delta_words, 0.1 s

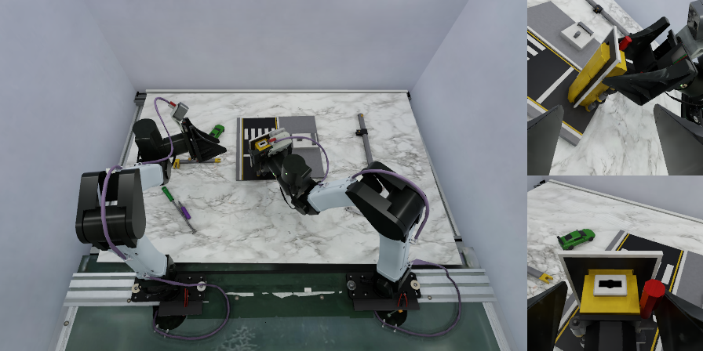R -3 705 506, -46 1 89, 89 -2 46, 78. L -131 660 480, 92 3 40, 35 -57 -74, 85. Camera 840, 0 87 49, 100 0 0

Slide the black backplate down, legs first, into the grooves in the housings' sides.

R down 10 tipnear 1 close 40 L tipaway 0 open 1
